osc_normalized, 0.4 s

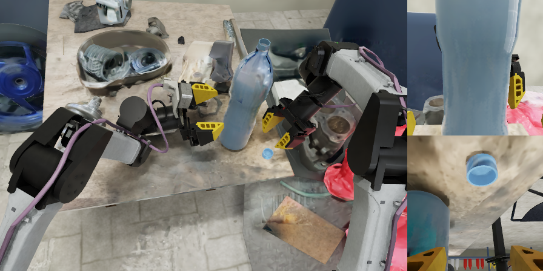R 384 -244 88, -26 51 -82, -91 -41 3, 47. L 421 -95 151, 7 -97 22, -100 -6 5, 94. Camera -2 8 700, 53 -11 -84, -6 -99 9

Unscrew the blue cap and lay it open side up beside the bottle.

[0.004, 0.002, 0.000, 0.000, 0.000, 0.000, 0.00, -0.006, 0.084, 0.021, 0.042, -0.001, 0.004, -1.00]
